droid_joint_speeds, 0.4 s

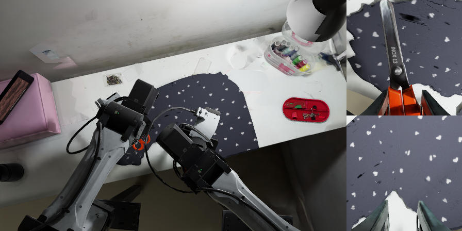R joints 51 87 61 -44 23 62, 258 -14 111, 49 -1 -87, -23 -97 -12, 28. L joints -20 87 67 -71 -5 -64, 244 157 116, 2 9 -100, 69 -72 -5, 31. Camera 175 37 910, 15 1 -99, 8 -100 0

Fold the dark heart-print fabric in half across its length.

[0.26, 0.34, 0.30, -0.05, 0.13, 0.31, 0.71, 0.45, -0.19, -0.08, -0.08, 0.03, 0.40, 0.74]
